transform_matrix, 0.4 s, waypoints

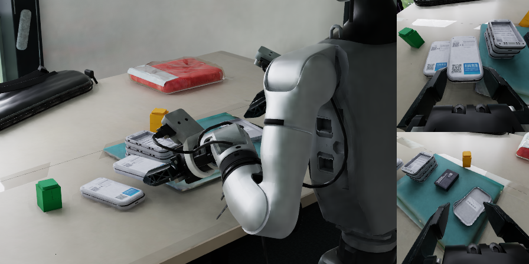R 333 -103 69, 63 48 -61, 59 -81 -2, 63. L 263 181 36, 84 22 -50, 24 -97 -2, 60. Camera -626 849 550, 71 -60 -37, -65 -76 0
right matrix: 0.504 0.587 0.633 0.333 0.342 -0.809 0.478 -0.103 0.793 -0.024 -0.609 0.069; gripper: 0.063
left matrix: 0.494 0.241 0.835 0.263 0.105 -0.970 0.218 0.181 0.863 -0.020 -0.505 0.036; gripper: 0.060

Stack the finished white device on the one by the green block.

right matrix: 0.504 0.586 0.634 0.333 0.341 -0.810 0.478 -0.103 0.794 -0.024 -0.608 0.069
left matrix: 0.478 0.243 0.844 0.266 0.115 -0.970 0.214 0.181 0.871 -0.005 -0.492 0.041; gripper: 0.049
